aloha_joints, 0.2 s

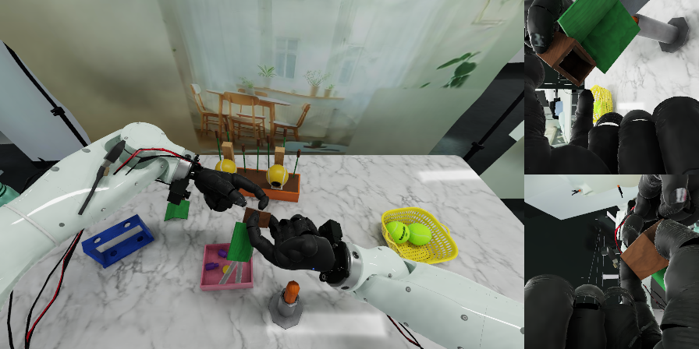R joints -57 -44 13 -87 -103 44 -57, 393 -10 253, 69 70 -19, 36 -56 -75, 33, tips 1 -120 200, 0 -164 191, -10 -130 105, 7 -131 92, 23 -123 99. L joints 39 -62 -35 -59 -27 4 -71, 413 17 242, -77 -62 11, 33 -54 -78, 50, tips -37 113 208, -40 180 193, -21 130 100, -12 126 85, 11 123 92. Camera 170 -11 611, 68 0 -74, 0 -100 0
[0.673, -1.086, -0.603, -1.037, -0.476, 0.074, -1.236, 0.53, -0.037, 0.113, 0.208, -0.040, 0.180, 0.193, -0.021, 0.130, 0.100, -0.012, 0.126, 0.085, 0.011, 0.123, 0.092, -0.997, -0.760, 0.236, -1.522, -1.792, 0.772, -0.996, 0.36, 0.001, -0.120, 0.200, 0.000, -0.164, 0.191, -0.010, -0.130, 0.105, 0.007, -0.131, 0.092, 0.023, -0.123, 0.099]

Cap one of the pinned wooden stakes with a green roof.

[0.656, -1.102, -0.602, -0.983, -0.472, 0.050, -1.254, 0.57, -0.037, 0.113, 0.208, -0.040, 0.180, 0.193, -0.021, 0.130, 0.100, -0.012, 0.126, 0.085, 0.011, 0.123, 0.092, -0.997, -0.760, 0.236, -1.522, -1.792, 0.772, -0.996, 0.00, 0.000, -0.120, 0.200, 0.000, -0.165, 0.191, -0.010, -0.130, 0.105, 0.007, -0.131, 0.092, 0.023, -0.123, 0.099]
